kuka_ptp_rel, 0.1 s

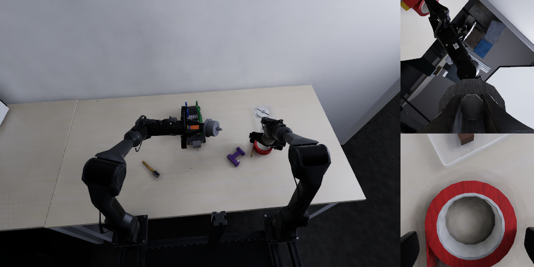R joints 5 108 -59 -11 33 32, 371 -294 50, 24 -8 -97, -32 -95 0, 99. L joints -14 99 -61 -93 65 -12, 326 11 273, 15 -97 -21, 69 -5 72, 19. Camera -173 20 1005, 54 0 -84, -2 -100 -1

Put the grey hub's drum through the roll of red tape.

R: PTP_REL {A1 -0.04, A2 0.60, A3 0.09, A4 -0.22, A5 -0.63, A6 0.22}
R: GRIP(99.8)
L: GRIP(0.0)
